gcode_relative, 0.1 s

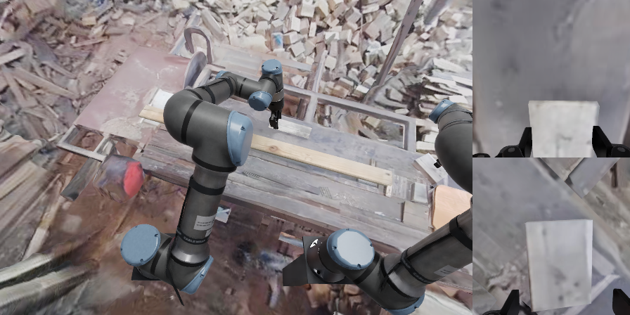R 360 -801 90, 0 0 -100, 41 -91 0, 87. L 590 -158 26, -7 -22 -97, 95 -31 1, 61. Camera -153 40 991, 50 -1 -87, 1 -100 2

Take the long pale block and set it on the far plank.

T1 G91 G1 X0.4 Y0.3 Z-2.1 A0.0 B0.0 C0.0 S87.6
T2 G91 G1 X0.0 Y0.0 Z0.0 A0.0 B0.0 C0.0 S27.3
